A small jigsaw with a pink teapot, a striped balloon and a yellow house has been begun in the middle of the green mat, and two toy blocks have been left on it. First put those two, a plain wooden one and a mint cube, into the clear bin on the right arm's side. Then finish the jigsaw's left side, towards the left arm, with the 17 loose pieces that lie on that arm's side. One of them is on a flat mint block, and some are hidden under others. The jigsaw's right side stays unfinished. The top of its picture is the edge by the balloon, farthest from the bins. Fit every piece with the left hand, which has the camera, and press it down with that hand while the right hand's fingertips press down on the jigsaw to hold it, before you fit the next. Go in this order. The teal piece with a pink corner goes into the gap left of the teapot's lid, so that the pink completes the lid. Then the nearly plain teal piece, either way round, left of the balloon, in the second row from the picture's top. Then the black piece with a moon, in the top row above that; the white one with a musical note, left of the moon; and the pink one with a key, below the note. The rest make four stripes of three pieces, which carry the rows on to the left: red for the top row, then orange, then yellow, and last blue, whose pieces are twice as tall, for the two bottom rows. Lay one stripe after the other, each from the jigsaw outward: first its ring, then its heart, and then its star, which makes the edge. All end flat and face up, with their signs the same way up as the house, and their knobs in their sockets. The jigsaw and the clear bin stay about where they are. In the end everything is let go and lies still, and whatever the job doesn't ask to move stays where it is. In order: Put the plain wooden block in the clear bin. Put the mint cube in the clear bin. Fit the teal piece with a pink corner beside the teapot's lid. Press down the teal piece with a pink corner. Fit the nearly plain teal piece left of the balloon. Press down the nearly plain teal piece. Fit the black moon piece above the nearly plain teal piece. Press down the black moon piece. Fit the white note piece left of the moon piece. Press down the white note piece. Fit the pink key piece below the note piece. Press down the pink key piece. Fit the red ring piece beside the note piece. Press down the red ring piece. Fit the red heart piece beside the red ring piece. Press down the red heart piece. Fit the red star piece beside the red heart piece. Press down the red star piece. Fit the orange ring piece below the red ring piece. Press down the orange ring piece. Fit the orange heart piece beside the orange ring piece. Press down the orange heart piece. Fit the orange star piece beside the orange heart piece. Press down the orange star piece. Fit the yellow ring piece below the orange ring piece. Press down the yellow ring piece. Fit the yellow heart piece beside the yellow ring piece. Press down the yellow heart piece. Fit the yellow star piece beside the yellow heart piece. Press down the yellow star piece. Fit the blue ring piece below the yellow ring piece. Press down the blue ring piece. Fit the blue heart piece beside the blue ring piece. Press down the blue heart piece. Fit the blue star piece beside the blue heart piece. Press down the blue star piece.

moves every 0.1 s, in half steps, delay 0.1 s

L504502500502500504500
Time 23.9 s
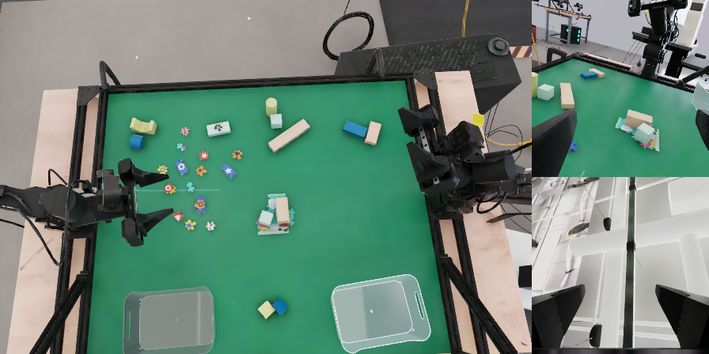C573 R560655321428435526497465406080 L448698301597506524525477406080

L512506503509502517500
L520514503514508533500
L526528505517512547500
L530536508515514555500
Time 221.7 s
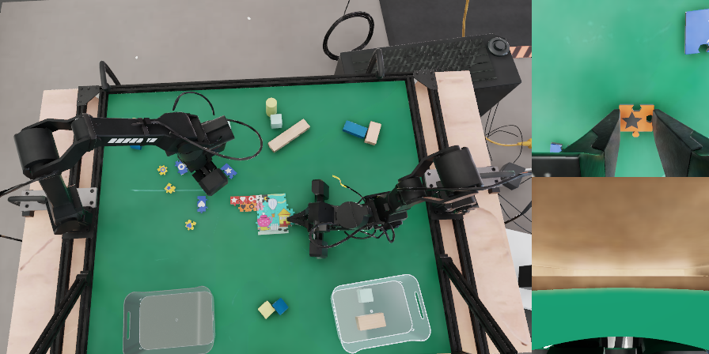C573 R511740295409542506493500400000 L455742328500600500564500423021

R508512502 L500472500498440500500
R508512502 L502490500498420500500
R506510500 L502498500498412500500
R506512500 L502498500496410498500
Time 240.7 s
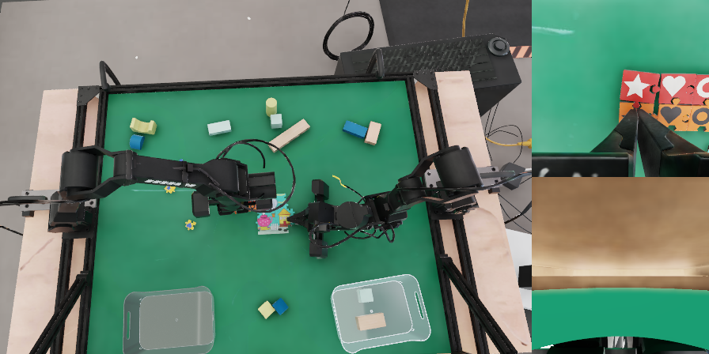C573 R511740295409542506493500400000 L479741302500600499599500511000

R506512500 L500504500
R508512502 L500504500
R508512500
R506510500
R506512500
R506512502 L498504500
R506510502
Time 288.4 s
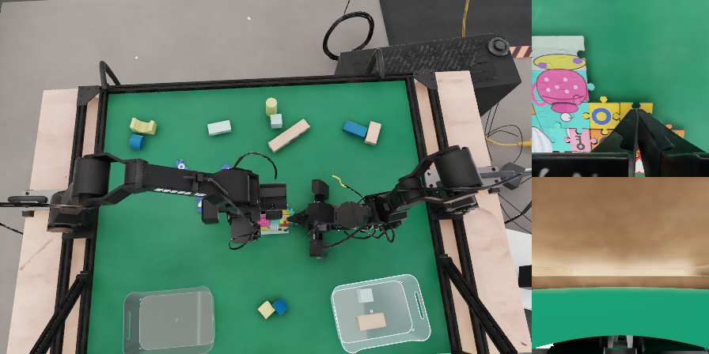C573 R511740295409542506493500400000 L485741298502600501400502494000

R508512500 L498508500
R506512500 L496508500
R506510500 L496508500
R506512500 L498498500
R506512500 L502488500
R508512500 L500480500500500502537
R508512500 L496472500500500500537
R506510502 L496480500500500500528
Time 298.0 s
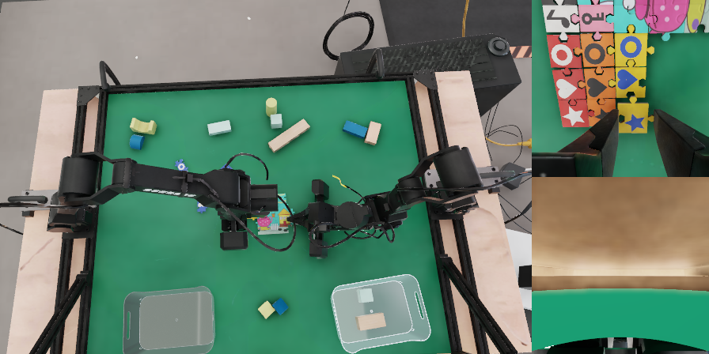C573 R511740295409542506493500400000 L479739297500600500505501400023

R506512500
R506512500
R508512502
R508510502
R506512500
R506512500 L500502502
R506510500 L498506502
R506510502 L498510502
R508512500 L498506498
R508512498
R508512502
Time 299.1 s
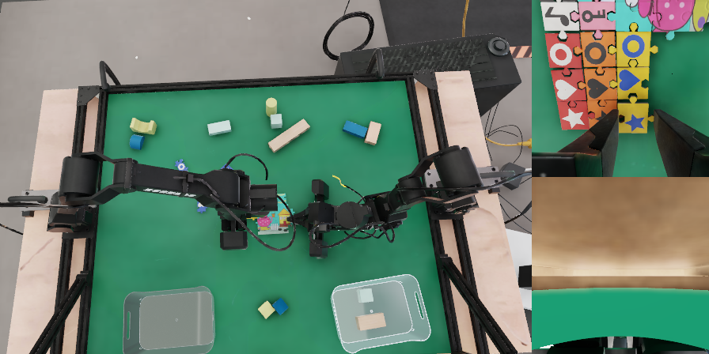C573 R511740295409542506493500400000 L479741297500600500506501400023

R506512500
R506512502
R506510500
R508512502
R508512500
R506510500
R506512502 L502500500500500500514
R506510500 L502500502500498500508
R508510500
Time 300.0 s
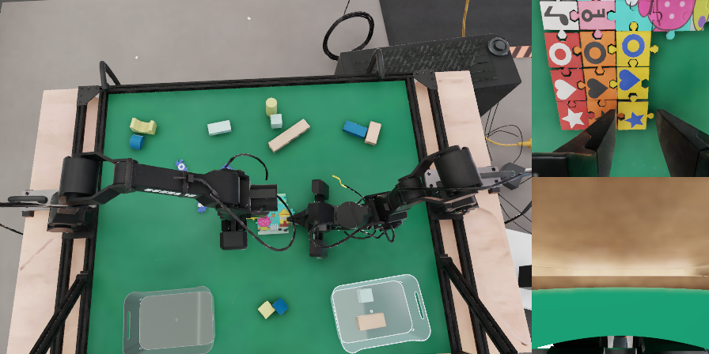C573 R511740295410542506493500400000 L479741297500600500506501400030

R508512502
R506510502
R506512500
R506512498
R506512500 L500496502
R508512500 L498494502
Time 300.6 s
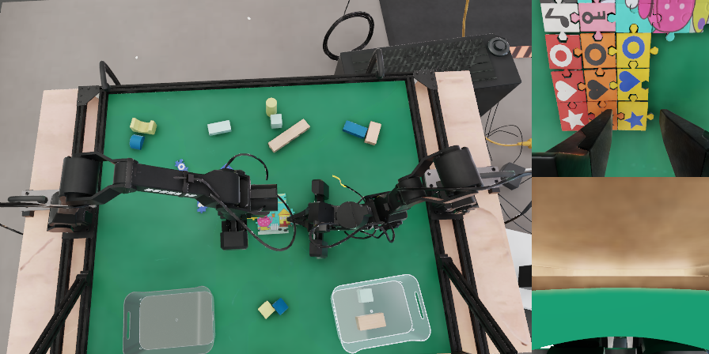C573 R511740295409542506493500400000 L479741297500600500506501400031

R506510500 L500496502500500500469
R506512502 L502498502500500500469
R506510500 L502502502500500500482
R508512502 L500508502
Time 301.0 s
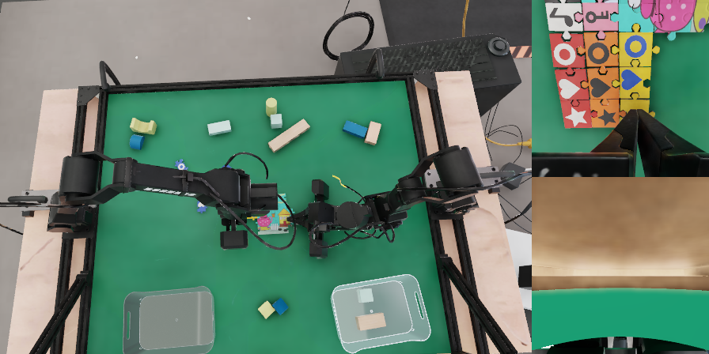C573 R511740295409542506493500400000 L479740297500600500506501400000

R506512500 L498510500
R506510502 L496510500
R506510500 L496510500
R508512500 L496510500
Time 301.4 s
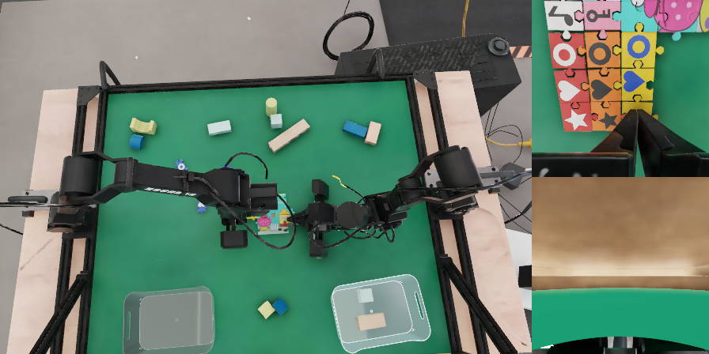C573 R511740295409542506493500400000 L479741298500600500506500400000

R508512500 L496508500
R508512502 L496508500
R506512502 L496508500
R506512500 L496508500
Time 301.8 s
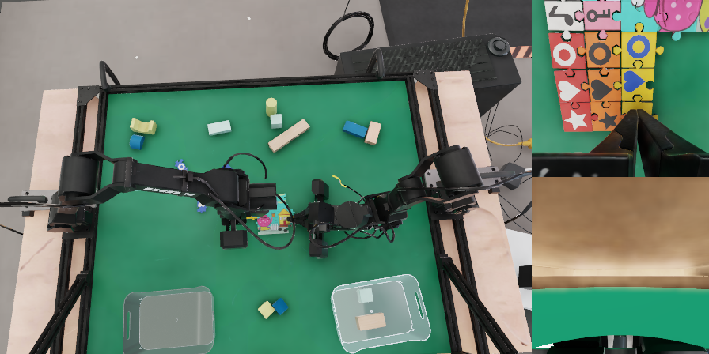C573 R511740295410542506493500400000 L479741298501600501506500400000

R506512500 L496508500
R506512500 L498506500
R508512500 L496508500
R506510500 L496506500
R506512502 L496508500
R506512502 L498498500
R508512500 L502490500
R508512500 L500480500500500500540
R506512502 L496472500500500500540
R506512502 L496480500500500500540
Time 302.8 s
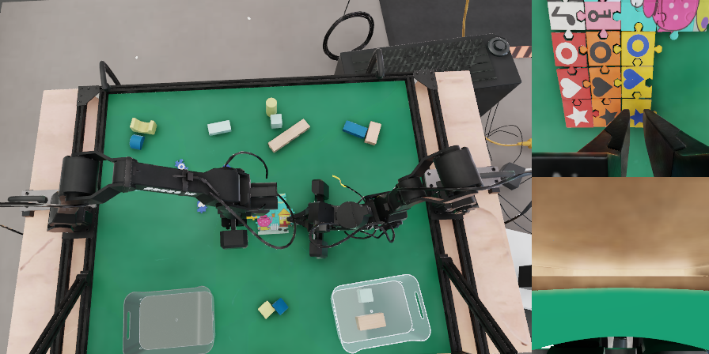C573 R511740295409542506493500400000 L479739298500600500506501400019

R506510500 L498492500500500500524
R508512500 L500502500500500500511
R508512500
R506512500
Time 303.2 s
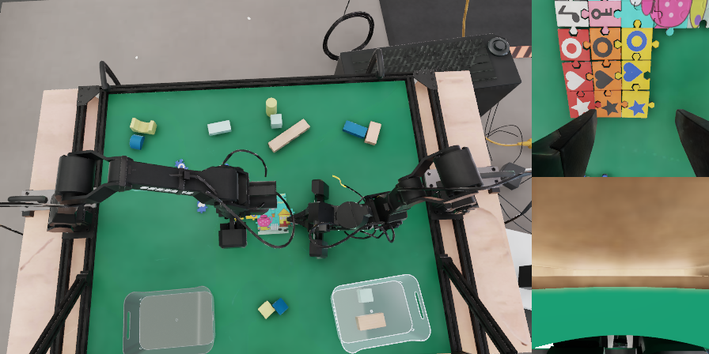C573 R511740295410542506493500400000 L478737298500600500506501400053

R506512500
R506510502
R508512502
R508512500
R506510500
R506512500 L493498514500498500500
R506510502 L473498547500490500500
R508512500 L441498585500478500500
R508512500 L412500609500468500500
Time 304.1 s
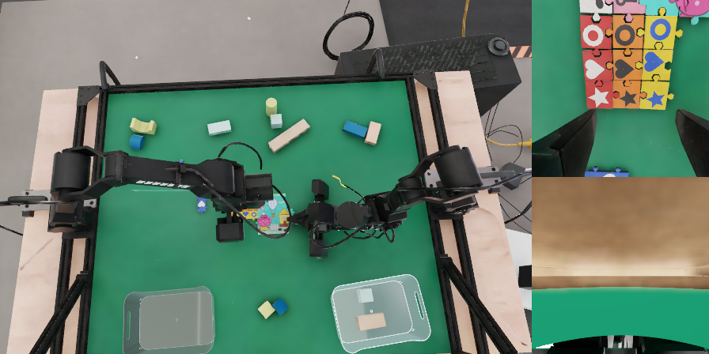C573 R511740295410542506493500400000 L475737304500600500511500401053

R506512500 L390502614500464500500
R506510500 L378508602500464500500
R506510502 L381510582500468500500
R506510500 L401510553500474500500
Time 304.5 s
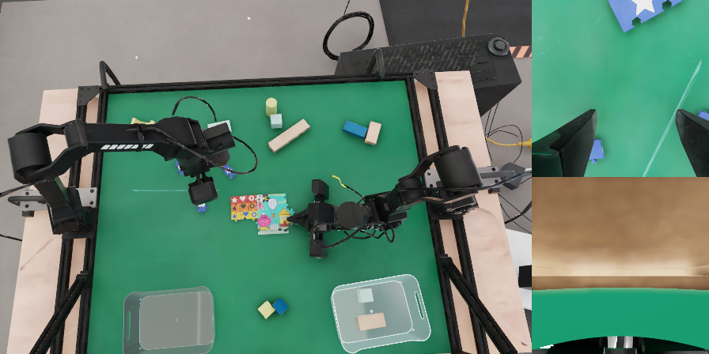C573 R511740295409542506493500400000 L453738325500600500535500406053

R506512500 L436508529500484500500
R506510500 L473504511500492500500
R506510502 L496500502
R506510502
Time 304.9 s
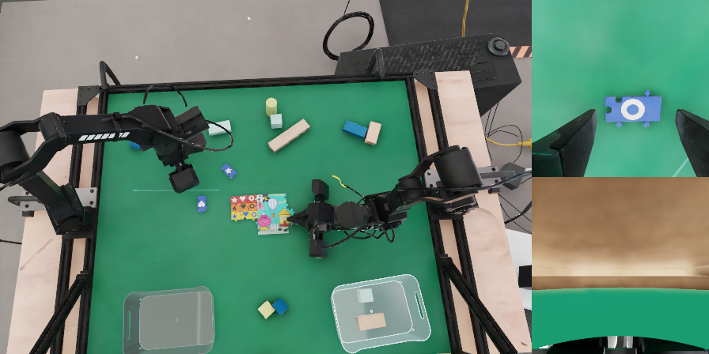C573 R511740295410542506493500400000 L442739330500600500544500410053

R506512500
R506512498
R506510502
R508512500
R506512502
R506510500
R506510502 L498504500
R508512500 L498508502
R506512500 L498510502
R506512500 L498512500
R506510500 L498512502
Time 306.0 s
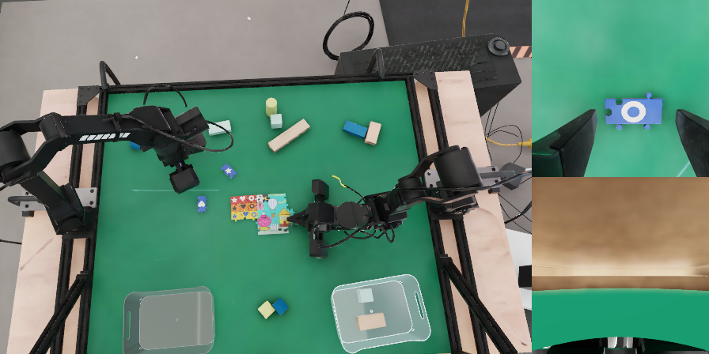C573 R511740295409542506493500400000 L442739330500600500544500410053

R508512500 L498510502
R506510502 L498512502
R506512500 L498510500
R506510500 L498506500
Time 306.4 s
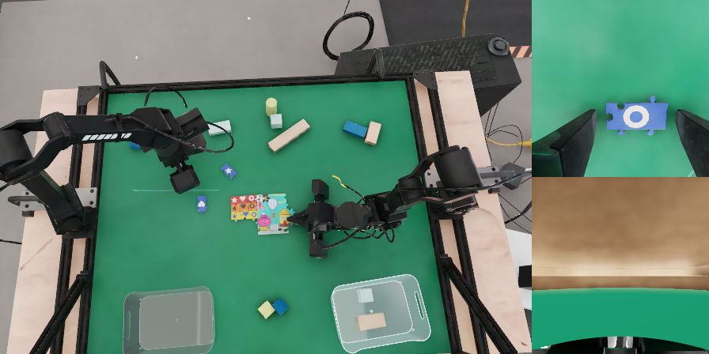C573 R511740295409542506493500400000 L442742330500600500544500410053

R508512500
R506510502
R506512500
R506512500
R508512498
R508512500
R506510502
R506510502 L498502500500498500481
R506512500 L498502500500498500481
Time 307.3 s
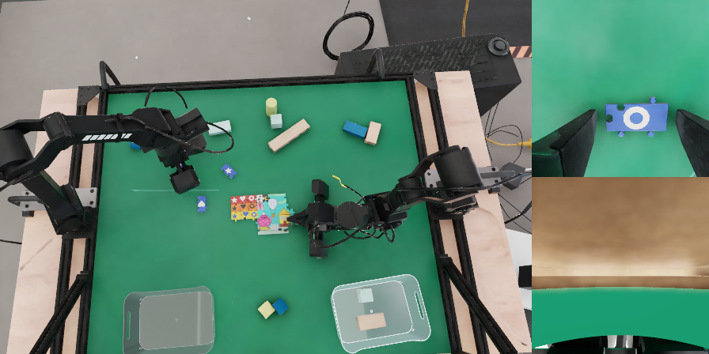C573 R511740295410542506493500400000 L442742330500600500544500410053

R506512500 L500502498500500500488
R506510500 L498500498500500502495
R508512500 L500500500500500500495
R508512500 L500502500500500500495
R506512500 L500484500500500500505
R506512500 L500466500
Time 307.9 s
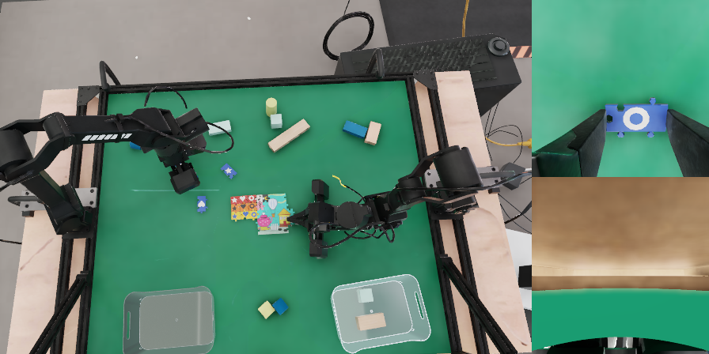C573 R511740295409542506493500400000 L442742331500600501544500410039

R508512500 L502472502
R506512500 L502488502
R506510500
R508510500
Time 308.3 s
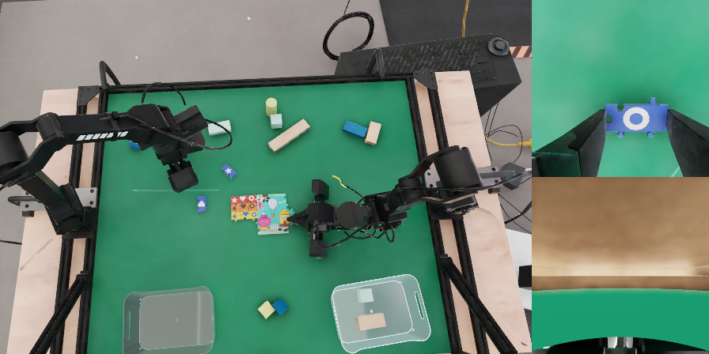C573 R511740295409542506493500400000 L442738330500600500544500410039

R506512500
R506510502
R506512500
R508512500
R506512500
R506512500 L510498499
R506510500 L530496492500506500500
R506510500 L559492483500512500500
R508512500 L586492471500518500500
R508512502 L607492454500522500500
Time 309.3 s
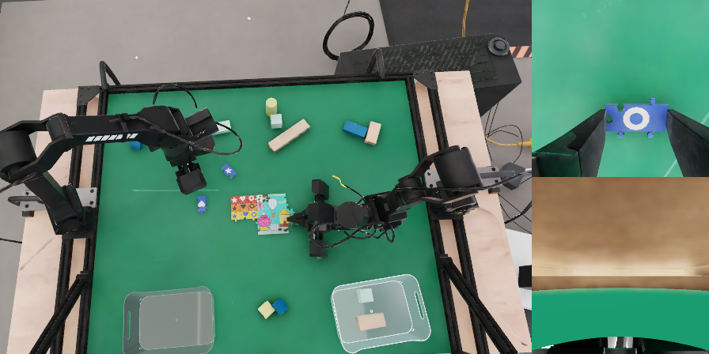C573 R511740295409542506493500400000 L447737329500600501540500408039

R508512502 L616496434498524500500
R508512502 L617496418500526500500
R506512502 L611502404500526500500
R506510500 L600508395500526502500
